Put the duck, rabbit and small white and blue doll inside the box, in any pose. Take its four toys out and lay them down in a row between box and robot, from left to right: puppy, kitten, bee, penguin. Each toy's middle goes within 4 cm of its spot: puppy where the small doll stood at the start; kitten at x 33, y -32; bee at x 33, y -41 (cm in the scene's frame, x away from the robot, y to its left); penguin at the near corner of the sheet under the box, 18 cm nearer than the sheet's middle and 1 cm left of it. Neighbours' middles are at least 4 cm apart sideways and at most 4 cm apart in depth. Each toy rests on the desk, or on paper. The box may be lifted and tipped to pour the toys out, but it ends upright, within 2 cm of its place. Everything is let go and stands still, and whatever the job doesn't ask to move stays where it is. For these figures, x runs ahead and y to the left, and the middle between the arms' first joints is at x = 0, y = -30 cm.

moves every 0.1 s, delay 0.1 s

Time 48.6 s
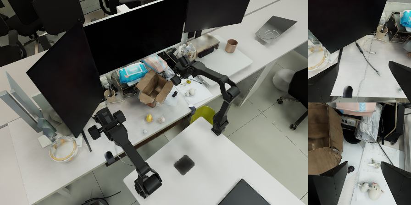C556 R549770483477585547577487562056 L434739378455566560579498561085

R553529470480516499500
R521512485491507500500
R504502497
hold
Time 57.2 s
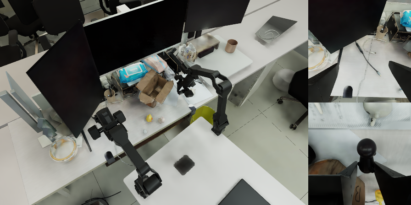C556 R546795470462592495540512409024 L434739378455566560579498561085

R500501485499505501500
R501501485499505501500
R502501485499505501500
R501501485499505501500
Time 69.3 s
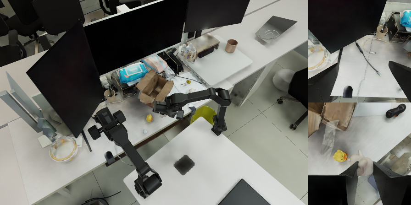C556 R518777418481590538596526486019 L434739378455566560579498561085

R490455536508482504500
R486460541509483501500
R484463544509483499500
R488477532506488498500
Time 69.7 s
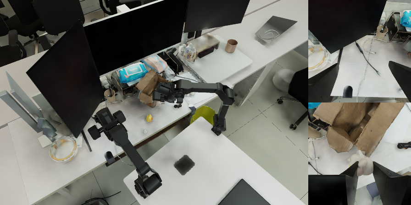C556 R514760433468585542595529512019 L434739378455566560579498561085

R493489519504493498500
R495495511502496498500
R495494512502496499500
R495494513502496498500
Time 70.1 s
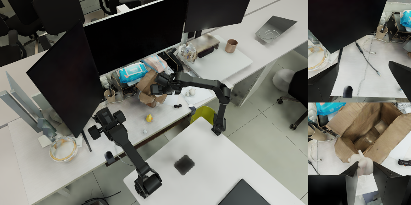C556 R510755442466584542594526524019 L434739378455566560579498561085

R495494513502495498500
R495493513502495498500
R496494511502496499500
R495495511502496498500
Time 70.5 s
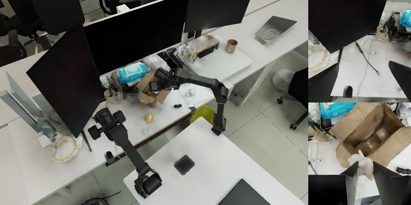C556 R508752447466584542592522531019 L434739378455566560579498561085

R495496513502496497500
R495497514502495497500
R495497514502496498500
R495497514501496498500
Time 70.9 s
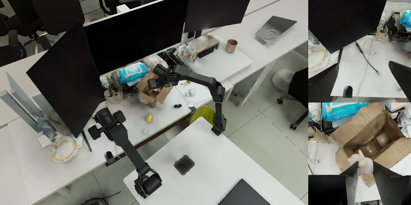C556 R506751452466584542591518537019 L434739378455566560579498561085

R496496513501496497500
R495496513501495497500
R496497511502496498500
R497501511501496497500
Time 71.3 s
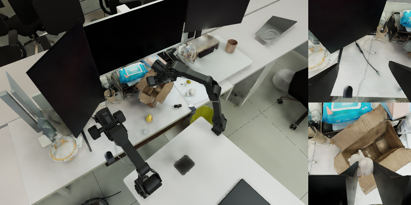C556 R505750457467585541590515541019 L434739378455566560579498561085

R498503513501496496500
R497504514501496496500
R497504514501495497500
R497504513500495497500
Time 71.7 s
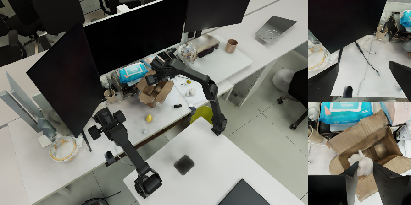C556 R504751462469586541588510546019 L434739378455566560579498561085

R498504514501495496500
R498504513501496496500
R499508510500496496500
R501511508500496496500
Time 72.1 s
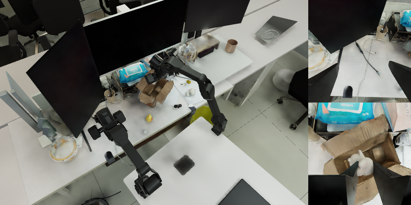C556 R503754467471587539585505552019 L434739378455566560579498561085

R501513507500495496500
R502513508500495496500
R502512507499496496500
R501513507499496496500
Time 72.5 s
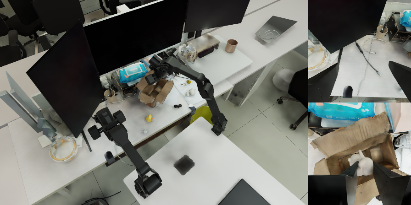C556 R503759470473589537582501557019 L434739378455566560579498561085

R501511506500496497500
R501511504500496497500
R502513503499496496500
R503515502498495495500
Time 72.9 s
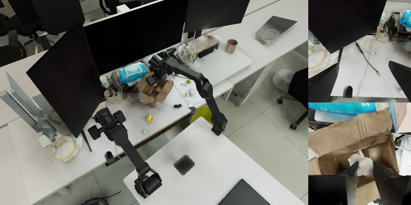C556 R504763472475590535579498561019 L434739378455566560579498561085

R503515502498495496500
R502516502499495496500
R502515502499495496500
R501510502499497497500
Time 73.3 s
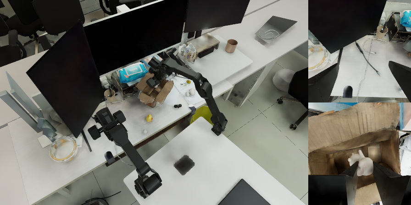C556 R505770473479593531574494567019 L434739378455566560579498561085

R501511501499497496500
R501512501499496496500
R502516501498495496500
R502516500498495496500
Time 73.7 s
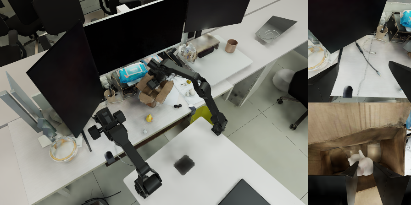C556 R506774474482594529571492570019 L434739378455566560579498561085

R501515501498496496500
R501515501498495495500
R501509501498497497500
R501509501498497497500
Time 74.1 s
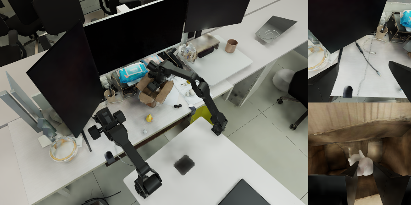C556 R506780474486596525565490575019 L434739378455566560579498561085

R501511501498497497500
R501515501498497496500
R501516501498497496500
R500514500498497497500
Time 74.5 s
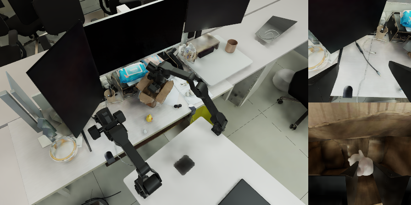C556 R507785475489597522562489578019 L434739378455566560579498561085

R500513500498498497500
R500513500497499496500
R500512501498500497500
R500507500
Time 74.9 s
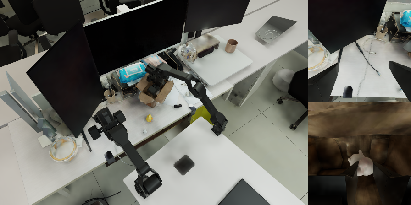C556 R507790475493598518560489579019 L434739378455566560579498561085

R500504500
R500502500500500500520
R500501500500500500520
R500500500500500500512
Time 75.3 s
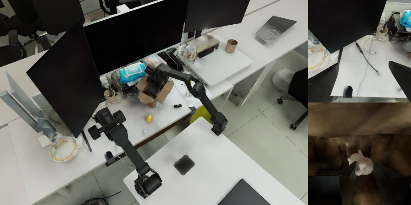C556 R507792475494598518560489579034 L434739378455566560579498561085

hold
hold
hold
hold
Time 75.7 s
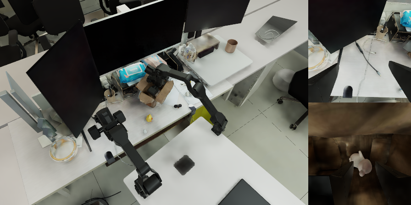C556 R507792475494598518560489579037 L434739378455566560579498561085

R501484499500498501500
R504469499500495501500
R508458501502489503500
R512456502503484505500
R517458504504482505500
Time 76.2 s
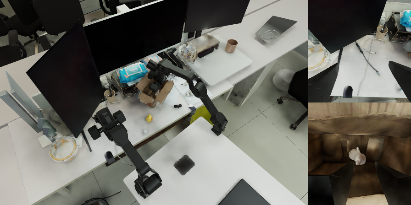C556 R509780475489598518552490585037 L434739378455566560579498561085

R521459506504482504500
R526461508505482503514
R531462510506482503514
R536463511507483503519
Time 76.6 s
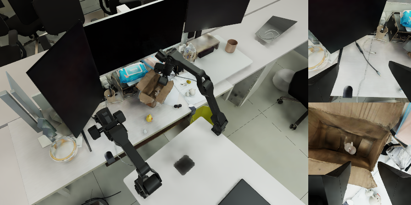C556 R519761478477595520527486595053 L434739378455566560579498561085

R539466513507483502511
R524480508504490501507
R508493502501497500500
hold
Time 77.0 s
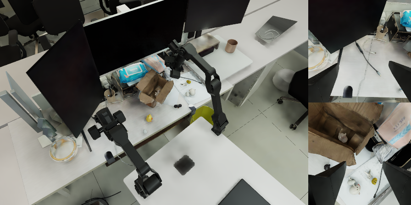C556 R529752481472593522513481597064 L434739378455566560579498561085

hold
hold
hold
R506510509499500497500
R524534531497500491500
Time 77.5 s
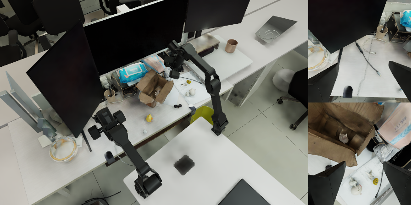C556 R529752482472594522513481597064 L434739378455566560579498561085

R549563552493501485500
R572583560489501481500
R582588551486500482500
R577576535486499487500
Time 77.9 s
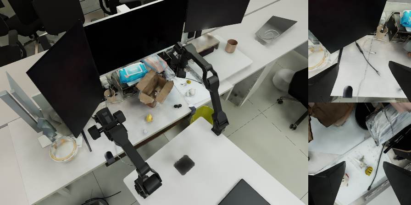C556 R551778500492599510511491599064 L434739378455566560579498561085

R553549518490499492500
R522520505496500497500
R503503500
hold
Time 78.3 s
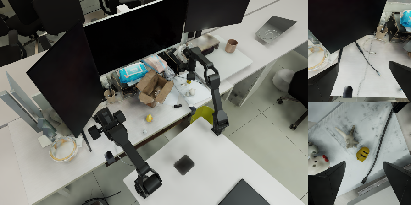C556 R569794507502600499510501600064 L434739378455566560579498561085

hold
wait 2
R500506500500500500495
R501512499499500500495
R500516499499499500490
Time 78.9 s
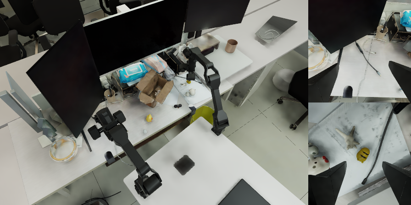C556 R569796507501600499510501600056 L434739378455566560579498561085

R500514500500499500492
R500515500500500500494
R500515500
R500515499
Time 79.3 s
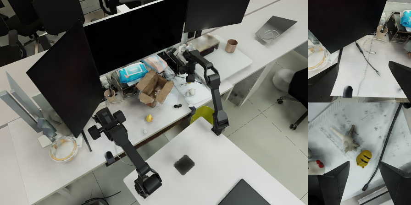C556 R569801507501600499510501600049 L434739378455566560579498561085

R499515499
R500512500
R500510500
R500506500
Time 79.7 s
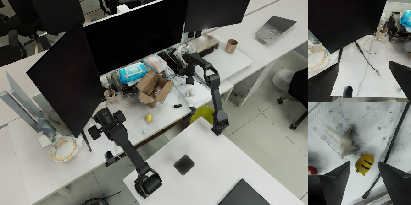C556 R569807507501600499510501600048 L434739378455566560579498561085

R500504500
R500503499500500500495
R499501500500500500495
R500501500500500500490
